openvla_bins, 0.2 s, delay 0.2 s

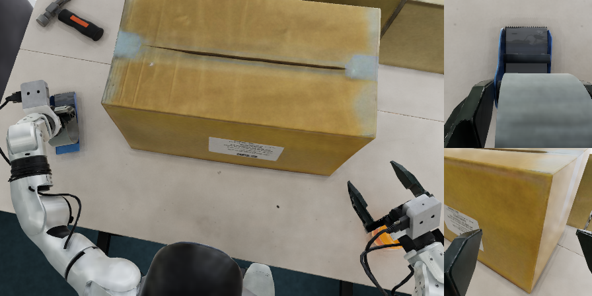R 261 50 686, -43 -82 39, 90 -41 13, 82. L -374 -79 913, -8 -31 95, 98 -18 2, 57. Camera 919, 0 -29 -96

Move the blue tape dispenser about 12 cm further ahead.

128 128 128 128 128 128 255 129 126 130 128 129 128 51
